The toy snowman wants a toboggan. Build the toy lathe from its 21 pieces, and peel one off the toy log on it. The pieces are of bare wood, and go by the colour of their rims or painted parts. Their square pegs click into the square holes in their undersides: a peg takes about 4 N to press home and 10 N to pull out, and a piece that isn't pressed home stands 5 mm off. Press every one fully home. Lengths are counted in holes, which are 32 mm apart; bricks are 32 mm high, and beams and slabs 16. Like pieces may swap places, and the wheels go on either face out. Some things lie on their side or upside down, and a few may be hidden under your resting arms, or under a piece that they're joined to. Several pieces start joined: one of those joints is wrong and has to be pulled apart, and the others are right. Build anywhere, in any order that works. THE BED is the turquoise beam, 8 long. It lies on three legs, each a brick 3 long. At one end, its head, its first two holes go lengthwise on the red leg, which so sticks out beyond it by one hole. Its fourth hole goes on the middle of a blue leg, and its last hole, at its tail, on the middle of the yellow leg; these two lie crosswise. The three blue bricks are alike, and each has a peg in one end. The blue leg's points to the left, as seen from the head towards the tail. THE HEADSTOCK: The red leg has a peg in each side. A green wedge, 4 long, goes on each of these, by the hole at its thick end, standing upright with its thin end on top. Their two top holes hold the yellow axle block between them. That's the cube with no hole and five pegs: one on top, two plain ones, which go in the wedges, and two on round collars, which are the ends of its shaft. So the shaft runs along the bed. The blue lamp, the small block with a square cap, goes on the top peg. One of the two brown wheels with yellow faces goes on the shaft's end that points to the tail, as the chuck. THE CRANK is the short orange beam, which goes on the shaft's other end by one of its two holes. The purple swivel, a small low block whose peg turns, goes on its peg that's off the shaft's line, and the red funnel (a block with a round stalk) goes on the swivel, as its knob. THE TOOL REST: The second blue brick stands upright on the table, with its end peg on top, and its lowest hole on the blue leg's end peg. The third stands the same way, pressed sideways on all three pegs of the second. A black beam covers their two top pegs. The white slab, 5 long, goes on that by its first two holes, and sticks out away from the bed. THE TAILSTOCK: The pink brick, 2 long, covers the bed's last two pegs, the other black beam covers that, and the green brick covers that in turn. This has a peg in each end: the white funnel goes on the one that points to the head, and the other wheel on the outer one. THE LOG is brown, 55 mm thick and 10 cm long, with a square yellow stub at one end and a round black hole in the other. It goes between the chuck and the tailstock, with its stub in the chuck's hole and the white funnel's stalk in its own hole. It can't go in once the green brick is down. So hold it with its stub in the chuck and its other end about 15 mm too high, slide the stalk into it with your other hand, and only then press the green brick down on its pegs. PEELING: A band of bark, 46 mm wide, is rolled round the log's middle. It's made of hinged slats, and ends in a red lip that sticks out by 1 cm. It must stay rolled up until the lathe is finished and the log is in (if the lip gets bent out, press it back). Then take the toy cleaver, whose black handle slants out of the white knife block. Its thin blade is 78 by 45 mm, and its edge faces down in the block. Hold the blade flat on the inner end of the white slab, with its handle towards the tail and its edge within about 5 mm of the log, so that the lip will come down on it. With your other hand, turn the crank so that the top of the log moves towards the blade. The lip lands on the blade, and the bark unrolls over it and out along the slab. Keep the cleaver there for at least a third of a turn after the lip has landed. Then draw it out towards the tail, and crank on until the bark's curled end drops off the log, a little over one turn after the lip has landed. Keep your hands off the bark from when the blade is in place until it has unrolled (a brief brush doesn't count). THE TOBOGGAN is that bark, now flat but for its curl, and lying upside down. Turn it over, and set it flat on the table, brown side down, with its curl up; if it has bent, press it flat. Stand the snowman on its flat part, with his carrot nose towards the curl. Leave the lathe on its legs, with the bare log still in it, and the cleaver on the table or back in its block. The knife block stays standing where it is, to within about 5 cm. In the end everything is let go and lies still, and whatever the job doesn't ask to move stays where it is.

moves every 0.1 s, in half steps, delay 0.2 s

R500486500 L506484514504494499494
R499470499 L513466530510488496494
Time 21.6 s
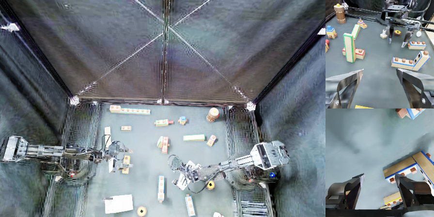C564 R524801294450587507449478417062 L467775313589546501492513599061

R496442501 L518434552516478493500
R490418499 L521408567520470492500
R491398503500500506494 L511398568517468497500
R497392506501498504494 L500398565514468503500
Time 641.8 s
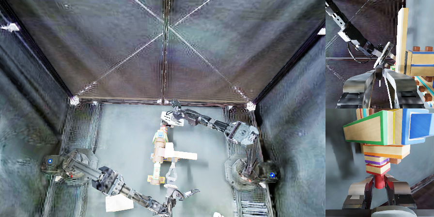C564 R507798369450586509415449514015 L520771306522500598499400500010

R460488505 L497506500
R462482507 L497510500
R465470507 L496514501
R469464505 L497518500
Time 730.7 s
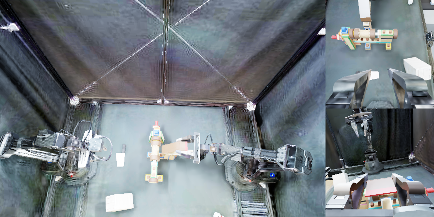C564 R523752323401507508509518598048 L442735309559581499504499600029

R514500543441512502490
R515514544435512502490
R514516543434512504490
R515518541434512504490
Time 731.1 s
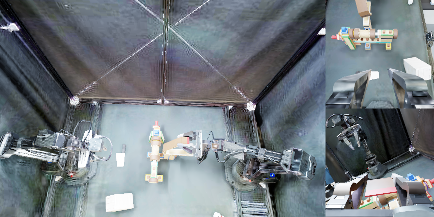C564 R525747329401507511513549586048 L442735309559581499504499600029

R515520541433512507490
R517522540433512507490
R517526540431512507490
R518528538431512507490
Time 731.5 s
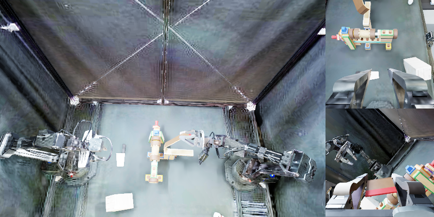C564 R528748336401507515514581557048 L442735309559581499504499600029

R520530537431514507490
R521532535429514508490
R522534534428514509490
R525536534428514509490
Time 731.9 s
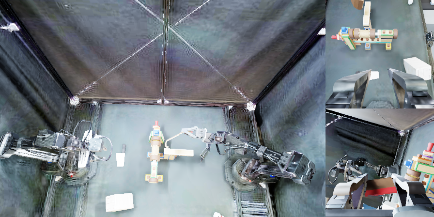C564 R531749342402507519510598518048 L442735309559581499504499600029

R525536534428514509490
R527536533429514511490
R527536533429516511490
R527538530428516512490
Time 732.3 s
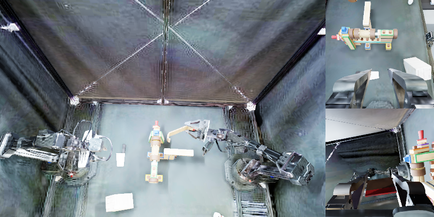C564 R535750348403507523501597476048 L442735309559581499504499600029

R527536530429516514490
R528536528428516515490
R530536527428518515490
R530534527429518516490
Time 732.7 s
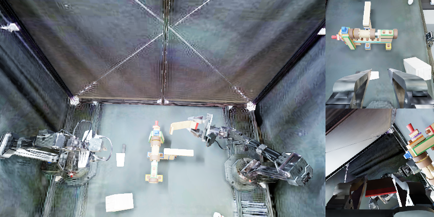C564 R539752354404507528488578439048 L442735309559581499504499600029

R530534527431518518490
R531534526431518518490
R530536524431518518490
R528542523431518518490
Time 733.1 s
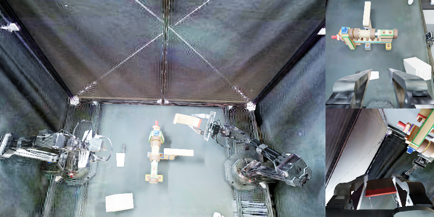C564 R543755358406508535472544415048 L442735309559581499504499600029

R527546521431516518490
R514580514439508515490
R501606510448502512490
R496620501463498508490
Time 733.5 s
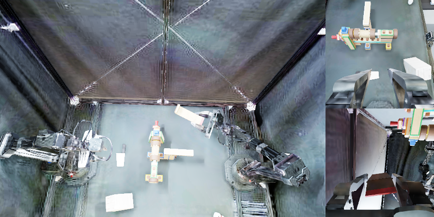C564 R547759362409510539461504408048 L442735309559581499504499600029

R496616499477498506490
R503612497487500504490
R510612496491504503490
R518610496494508500490
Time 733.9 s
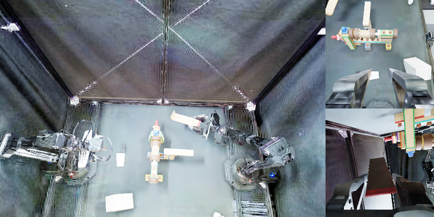C564 R546776364407511535463486408048 L442735309559581499504499600029

R524608496497512497490
R528600492496512496490
R528590492497512494490
R523576489496508496490
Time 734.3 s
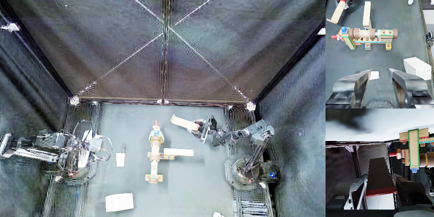C564 R547793365409510539460487409048 L442735309559581499504499600029

R516562487494504497490
R510546487494502497490
R510536490
R507522490
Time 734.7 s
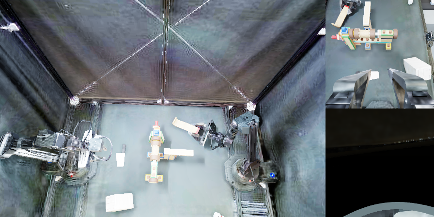C564 R550804365411512543456487411048 L442735309559581499504499600029

R507514490
R507510490
R504508490
R504508490
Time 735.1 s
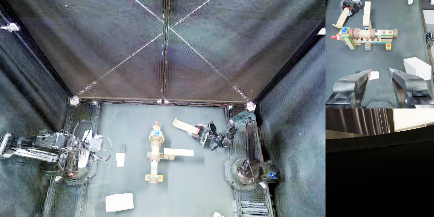C564 R550807365411512544455487412048 L442735309559581499504499600029

R507508490
R506508489
R506508489
R506510489
R506508489
R506508489
R506508489
R506508489
R506508489
R504508487
R506508489
R506506489
R507506490
R506506489
R506506489
R506506489
R504506487
R506506489
R504506490
R504506490
R504510490
R506512492
R504514493
R503514492
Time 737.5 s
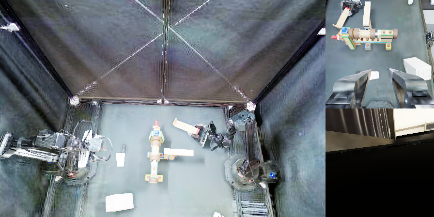C564 R550808365411512544455487412048 L442735309559581499504499600029

R504514493
R503514494
R501514496
R501514496
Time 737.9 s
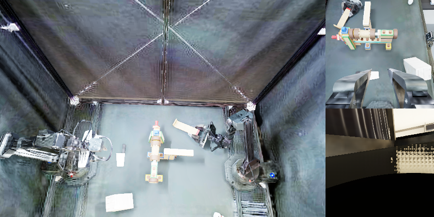C564 R550810365411513544455487412048 L442735309559581499504499600029

R500500500500500500490
hold
R500498497
hold
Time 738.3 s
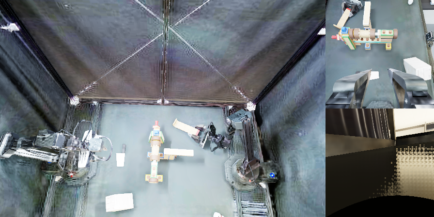C564 R550810365411512544455488411048 L442735309559581499504499600029

hold
R500500497500500500514
R500500497500500500514
R500498497500500500511
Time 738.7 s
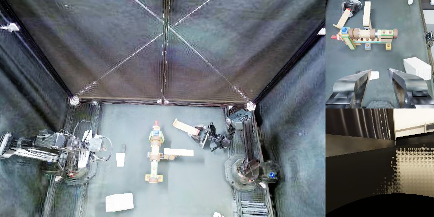C564 R550810365411512544455488411049 L442735309559581499504499600029

hold
R501502496
hold
hold
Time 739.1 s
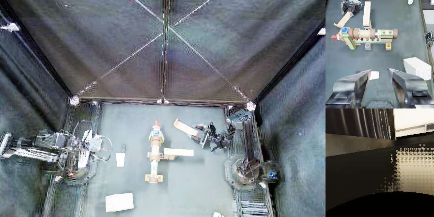C564 R550810365411512544455488412060 L442735309559581499504499600029

R501502496
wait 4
R501488496
R503474497
R506456497
R509442494
R507432496499498501500
R504426499497498503500
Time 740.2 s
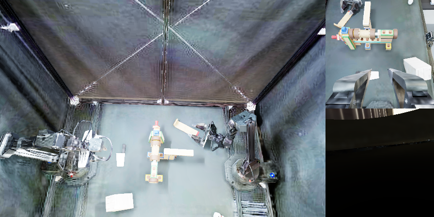C564 R550804364411512543456488411060 L442735309559581499504499600029

R496420501496494501500
R487418501496490501500
R489416503497490500500
R489412506500492500500
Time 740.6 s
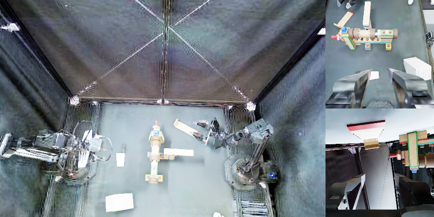C564 R550791363409511540459484410060 L442735309559581499504499600029

R494410511503498497500
R499408513506502497500
R500408511506506494495
R499408507503508492495
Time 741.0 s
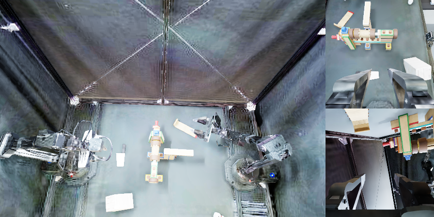C564 R548777361407512535464482409060 L442735309559581499504499600029

R477426491499506487500
R458442480494504486500
R438474466489500483500
R431494459487498482500
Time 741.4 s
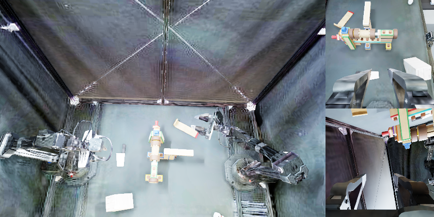C564 R548765360409517537460482410056 L442735309559581499504499600029

R430508451487496482500
R431512447489496483500
R435514440489498483500
R438514435486498483500
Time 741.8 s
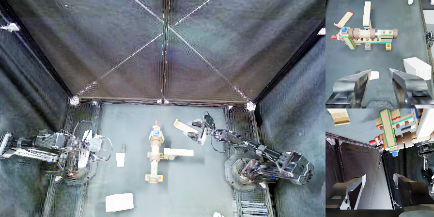C564 R536765350411533532460479411056 L442735309559581499504499600029

R443510427489498483500
R447508426492498483500
R451506419494498483500
R458506415496500484500
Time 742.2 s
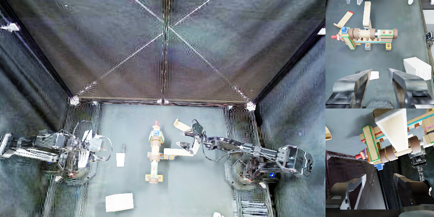C564 R527770336415546527459476412056 L442735309559581499504499600029

R465500411497500486500
R471498408500500486500
R478496407501500487500
R485494405501502487500
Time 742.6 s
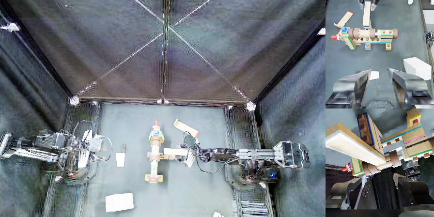C564 R522774320421556523458478412056 L442735309559581499504499600029

R494490402503502489500
R499488400504502490500
R508484400506502492500
R513482400506502494500
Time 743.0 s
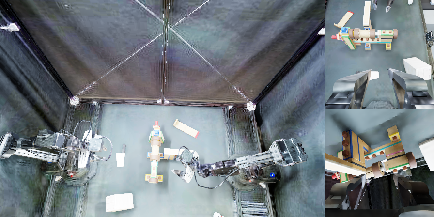C564 R522775302427564524456482412056 L442735309559581499504499600029

R525480403507502496500
R530478403509502497500
R539474406510502499500
R544472406508502500500
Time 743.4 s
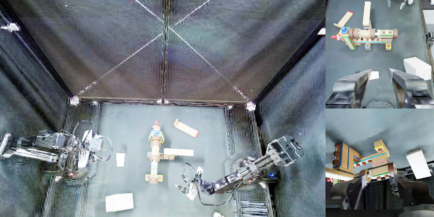C564 R527775284430567526455488411056 L442735309559581499504499600029

R554468410510502501500
R560466413511502503500
R568462418511502506500
R573462423510502507500
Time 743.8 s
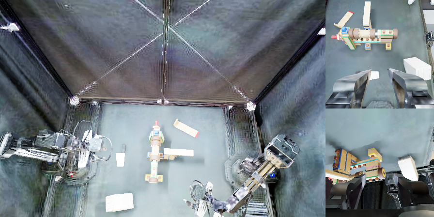C564 R537772268432567530455494411056 L442735309559581499504499600029

R580460430510502510500
R587458434510504510500
R592456440510502513500
R598454446508500514500
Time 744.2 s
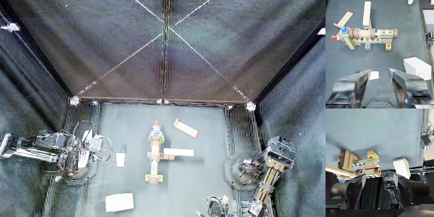C564 R551768256430563534455499411056 L442735309559581499504499600029

R602472450508500517500
R606490451507500518500
R579544461506500517500
R554590466504498513500
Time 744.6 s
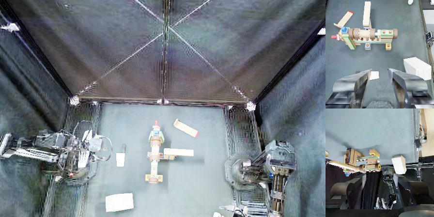C564 R569764247426555538456501410056 L442735309559581499504499600029

R524626490504500507500
R510640507
R504622513503502500500
R503600514
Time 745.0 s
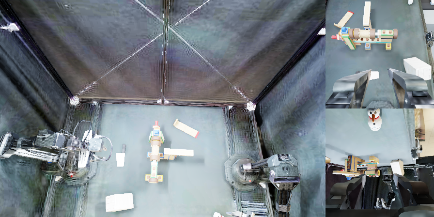C564 R578781242422550538456500410056 L442735309559581499504499600029

R500568508
R500550506
R499532501
R497522500
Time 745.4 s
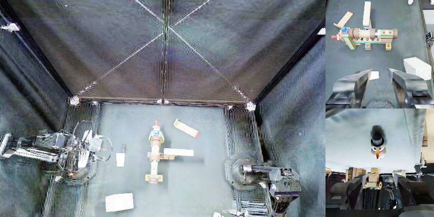C564 R579798244423551539455501411056 L442735309559581499504499600029

R497510500
R496502501
R497496500
R496496499
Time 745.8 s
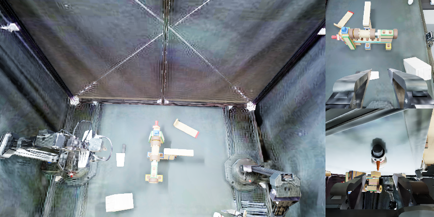C564 R580802244423551539455501410056 L442735309559581499504499600029

R494494500
R496494501
R497494500
R497494500
R497494500
R497494500
R497494500
R497496500
R499496499
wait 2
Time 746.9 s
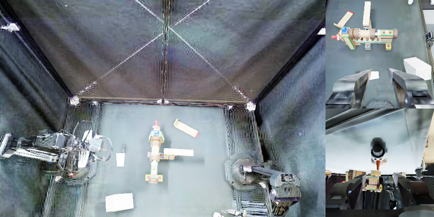C564 R579802244423550539455501411056 L442735309559581499504499600029

R497504500
R496510499
R494520500
R493528501
R493530504
R491528506
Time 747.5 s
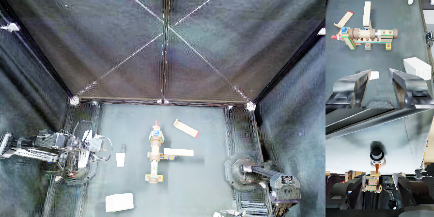C564 R579804244422550539456500410056 L442735309559581499504499600029

R493524507
R494520506
R494518506
R496512507
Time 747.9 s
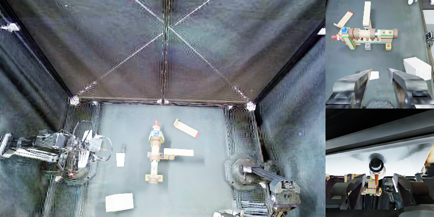C564 R578809244422550538456500410056 L442735309559581499504499600029

R494510506
R496510504
R496512504
R496510504
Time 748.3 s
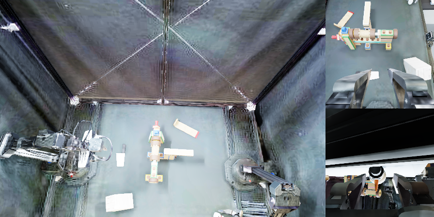C564 R578811244422550538456500410056 L442735309559581499504499600029

R496506504
R497504506
R499502504
R497502506
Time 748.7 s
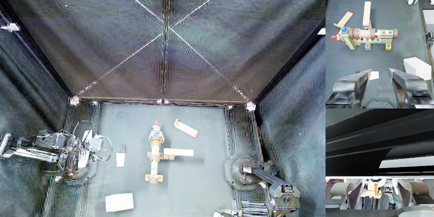C564 R578812244422550538456500410056 L442735309559581499504499600029

R497500506
R499500504
R499500504
R499500504
R497500506
R499500504
R499502504
hold
R497500503
R499500504
R499500504
R499500504
R499500504
R499500504
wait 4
R500500497
R499498496
R500498497499500501460
R499500496499500501460
R500498497500500500460
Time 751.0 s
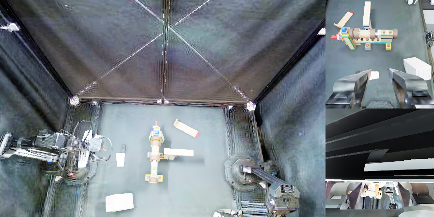C564 R577812245423550539455501411049 L442735309559581499504499600029

R500498497500500500467
R500500497500500500467
R500498497499500501467
hold
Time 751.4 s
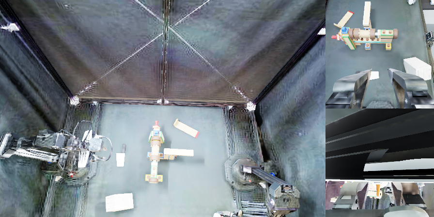C564 R577812245422550539455501411034 L442735309559581499504499600029

hold
R499498496
R499498496
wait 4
R500484497
R500470497
R501446496
R503428497
R499402484499498501490
R496382470
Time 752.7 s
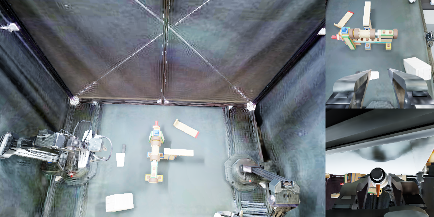C564 R577806245422549539455501411034 L442735309559581499504499600029

R496364465497496503490
R495354466496496504490
R499348479
R501344487497500503490
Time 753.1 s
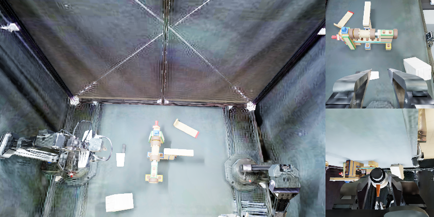C564 R576786241421548538457501410034 L442735309559581499504499600029

R499346507499504499490
R493348524501508493490
R471382548507518479490
R447416563513526468490
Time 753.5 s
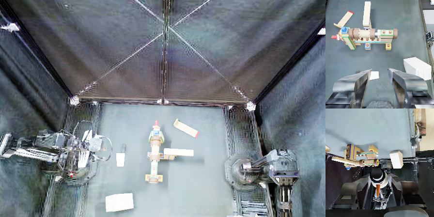C564 R576760241422548540456503410034 L442735309559581499504499600029

R434460567516530462490
R432486562512530460490
R435502559510526459490
R435510556507524459490
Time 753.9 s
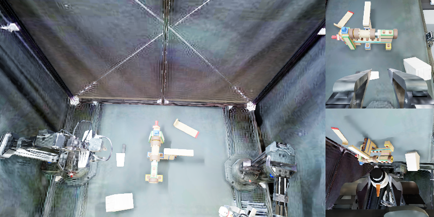C564 R567747253439557556446522419034 L442735309559581499504499600029

R437512562503524460490
R439512563500522460490
R442512566496520459490
R444512569492520460490
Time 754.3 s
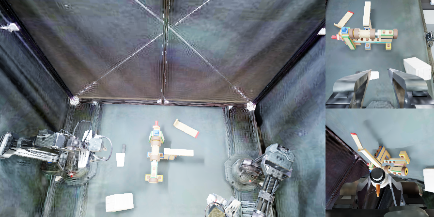C564 R557749265465566567443541429034 L442735309559581499504499600029

R447510575488520465490
R450510577485518465490
R451508582482516467490
R454508585479516470490
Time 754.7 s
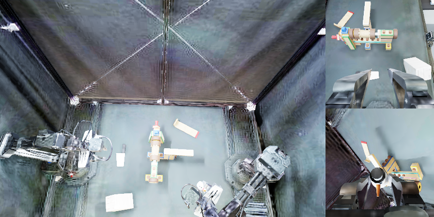C564 R548751279492574567447553434034 L442735309559581499504499600029

R460508587476516473490
R464508592473516476490
R468506596472514480490
R472504600470512481490
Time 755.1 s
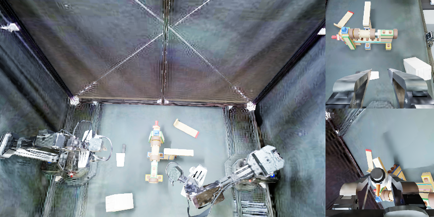C564 R541753295514581557452556433034 L442735309559581499504499600029

R477502602468512487490
R482502605468512490490
R489504606466510494490
R494502610466510497490
